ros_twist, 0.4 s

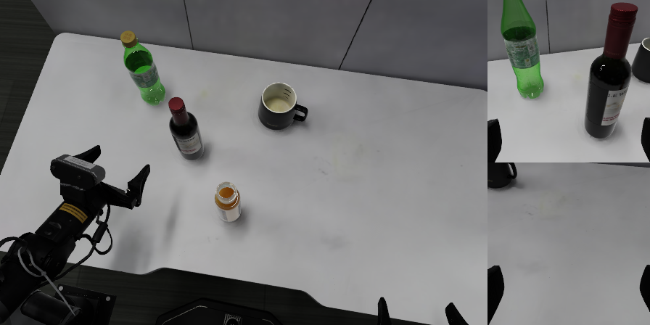R 119 -301 226, 86 7 -51, 10 -100 2, 99. L 288 249 202, 88 -18 -43, -20 -98 0, 99. Camera 99 -23 864, 33 6 -94, 17 -98 0

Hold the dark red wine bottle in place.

right_twist: {linear: {x: 0.000, y: 0.000, z: 0.000}, angular: {x: 0.00, y: 0.00, z: 0.00}}
right_gripper: {position: 0.099}
left_twist: {linear: {x: 0.051, y: -0.091, z: -0.148}, angular: {x: -0.03, y: -0.17, z: -0.23}}
left_gripper: {position: 0.099}
